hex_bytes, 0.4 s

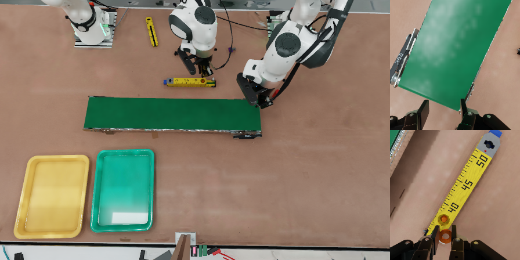R 45 949 596, 0 100 0, -49 0 87, 21. L 259 874 422, 0 100 0, -40 0 92, 49. Camera 1036, 1 95 32, 100 -1 0

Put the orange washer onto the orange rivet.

8037FF888800800800FFF800800800800800800717
